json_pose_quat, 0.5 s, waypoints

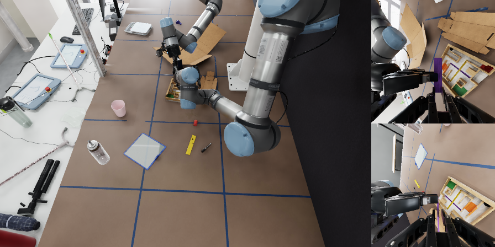R 439 146 140, -28 64 -71, 29 -65 -70, 21. L 469 179 138, 29 -65 -70, -29 64 -71, 21. Camera 372 1111 1020, 2 -57 -82, -100 -3 -1
{"right": {"position": [0.439, 0.146, 0.140], "rotation": [0.370, -0.905, -0.194, 0.078], "gripper": 0.021}, "left": {"position": [0.469, 0.179, 0.138], "rotation": [0.081, -0.192, 0.903, -0.377], "gripper": 0.021}}

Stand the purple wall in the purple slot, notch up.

{"right": {"position": [0.436, 0.148, 0.138], "rotation": [0.370, -0.905, -0.194, 0.079], "gripper": 0.022}, "left": {"gripper": 0.000}}
